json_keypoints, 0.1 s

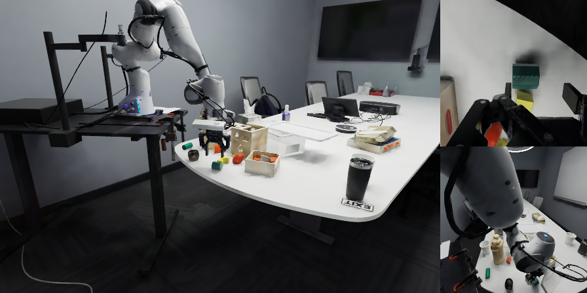R 461 -341 69, 0 0 -100, -97 23 0, 69. Camera 612 -1441 490, -11 94 -32, 99 11 0
{"arm": {"points": [461.1, -340.8, 189.4, 504.7, -350.9, 69.5, 417.6, -330.6, 69.4]}}

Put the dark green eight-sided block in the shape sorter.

{"arm": {"points": [471.0, -342.3, 184.6, 515.0, -352.5, 64.7, 427.6, -331.9, 64.5]}}
